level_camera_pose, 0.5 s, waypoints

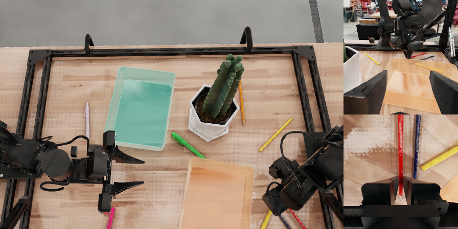R 322 961 145, -17 97 -16, -83 -23 -51, 7. L -75 765 173, 99 15 1, 1 0 -100, 44. Camera 980, 0 92 39, 100 0 0
R581740286483597484417477449007 L481691293599515501501500400044

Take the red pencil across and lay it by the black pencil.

R581737286483597484417478448020 L481691293599515501501500400045
